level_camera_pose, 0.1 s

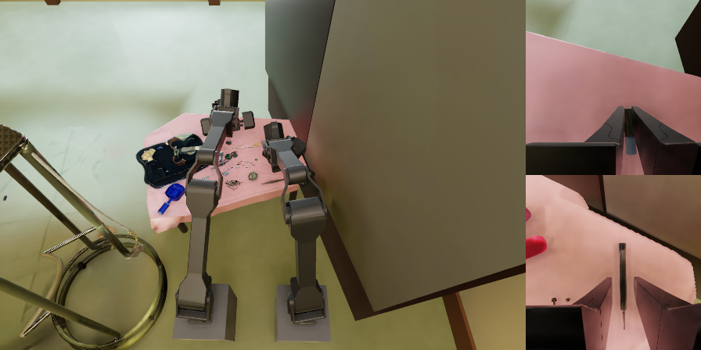R 99 858 541, 35 87 36, 71 0 -70, 18. L -139 843 724, -12 77 62, 98 0 20, 5. Camera 873, -1 86 51, 100 1 0
R525714385535587536571500430018 L465711431488577562598500520005

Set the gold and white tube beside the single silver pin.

L466705429487577563598500520000
